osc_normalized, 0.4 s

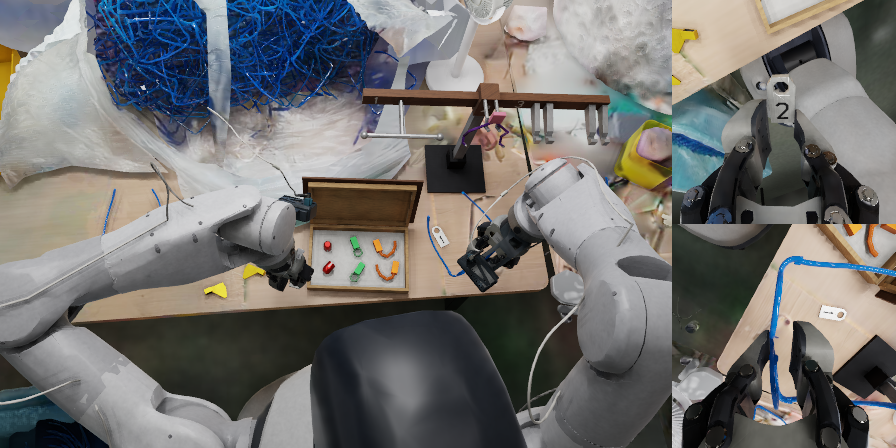R 345 -216 134, -14 30 -94, 79 61 8, 17. L 286 130 168, -10 -18 -98, -29 -94 20, 20. Camera 45 54 1144, 34 0 -94, 2 -100 0

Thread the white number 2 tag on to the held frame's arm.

[-0.117, 0.301, 0.073, 0.006, -0.156, 0.280, 1.00, 0.024, -0.182, 0.163, -0.126, 0.030, -0.022, 1.00]
